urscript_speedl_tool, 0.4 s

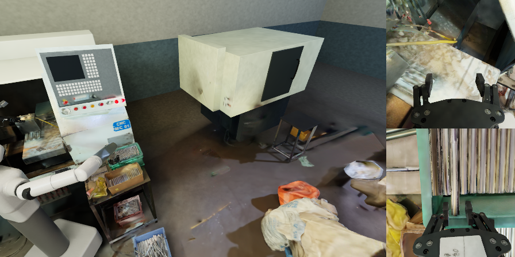R -687 1240 1157, -20 92 34, 87 0 50, 25. L -1362 845 1245, 41 58 70, 86 0 -50, 68. Camera 1383, 0 60 80, 100 0 0

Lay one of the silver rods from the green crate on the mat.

speedl(in_tool([-0.001, -0.001, 0.019, -0.01, -0.01, 0.00]), a=5) # right
rq_move(255) # right
speedl(in_tool([0.000, 0.000, 0.000, 0.00, 0.00, 0.00]), a=5) # left
rq_move(5) # left
